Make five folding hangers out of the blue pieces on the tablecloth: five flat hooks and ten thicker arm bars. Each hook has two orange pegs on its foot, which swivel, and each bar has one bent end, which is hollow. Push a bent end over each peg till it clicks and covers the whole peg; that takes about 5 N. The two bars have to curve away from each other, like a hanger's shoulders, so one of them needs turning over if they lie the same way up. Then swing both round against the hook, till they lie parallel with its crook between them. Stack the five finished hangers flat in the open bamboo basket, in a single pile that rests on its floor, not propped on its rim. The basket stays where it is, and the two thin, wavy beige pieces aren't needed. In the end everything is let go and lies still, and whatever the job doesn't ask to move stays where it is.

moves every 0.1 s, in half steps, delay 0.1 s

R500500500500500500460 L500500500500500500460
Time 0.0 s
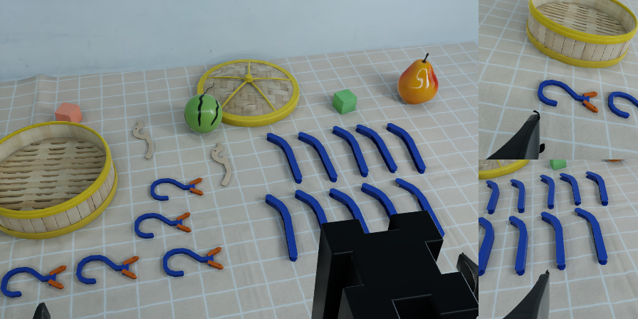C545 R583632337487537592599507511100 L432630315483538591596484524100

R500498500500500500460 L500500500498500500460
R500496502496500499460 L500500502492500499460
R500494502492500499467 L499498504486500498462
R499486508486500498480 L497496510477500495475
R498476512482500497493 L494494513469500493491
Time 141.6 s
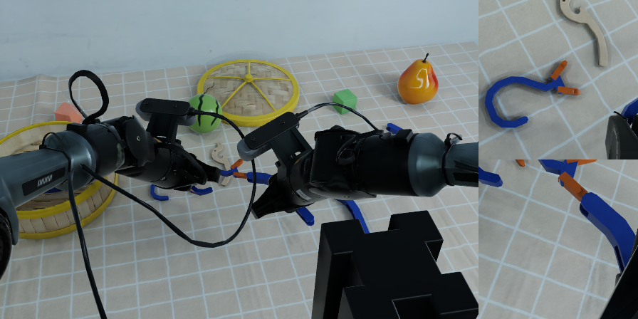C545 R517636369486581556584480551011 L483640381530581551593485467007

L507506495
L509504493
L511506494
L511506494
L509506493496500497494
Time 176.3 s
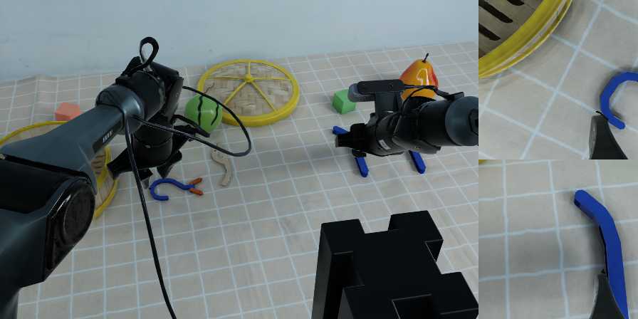C545 R557650409495576565600498510035 L464650388487597519579499561027

hold
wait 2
R499512504 L500514502
R499524510 L498530502
R498544514 L496554501
R499556518 L493578503498498502500
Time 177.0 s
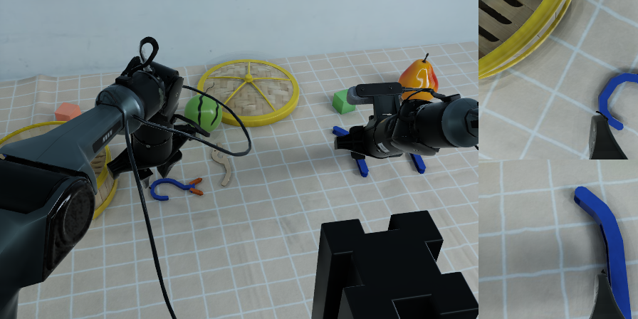C545 R557654410495576565600498509035 L464651388487597520579498561027

R498548514 L496576501
R499534508 L496564499
R497514504 L496540497
R498504502 L496526499
L496522497
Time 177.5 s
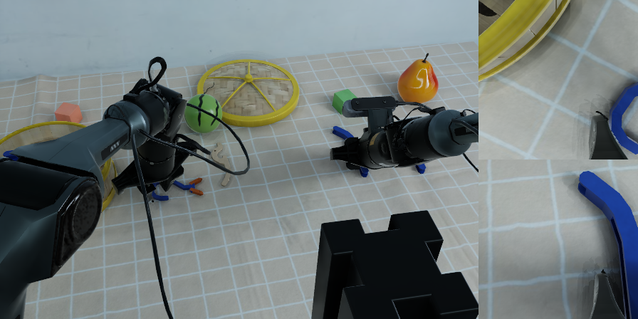C545 R556660412494576565600500510035 L464659389486597519579499561027

L496522497
L496522497
L497522495
L497518495
L498512498
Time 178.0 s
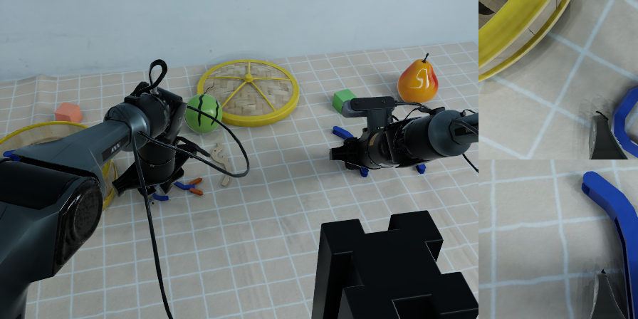C545 R556660412494576565599499510035 L463661389486597518579500561027

L498504500
hold
hold
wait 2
R500500498500500498464 L500500500500502500473
R502502498500500498464 L500500500500502500473
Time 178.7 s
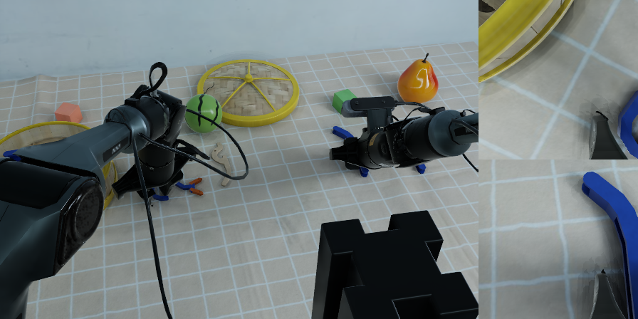C545 R556660412494576565599499510021 L463662388486597518579500561014

R502502498500500498479 L500500500500502500487
R502502498500502500489 L500500500500500500492
R502502498500502500489 L500500500500500500492
R502502498500502500489 L500498500500500500492
R502488498 L500478498
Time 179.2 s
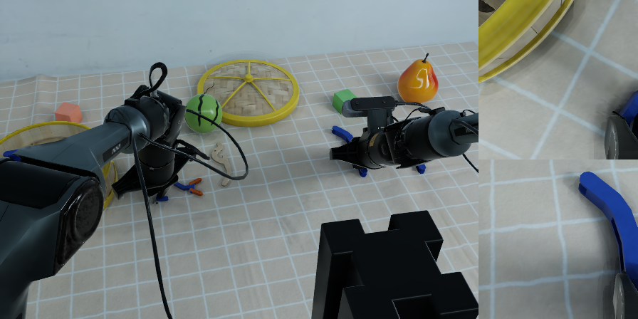C545 R556660412494575566600499510011 L463662389486597518579500561008

R500474498 L502458498
R493446491499496496490 L527420466503488478492
R488416488 L554384435506478458492
R463412464499488490490 L575386412506466442492
R442418443498482484490 L585408403503460436492
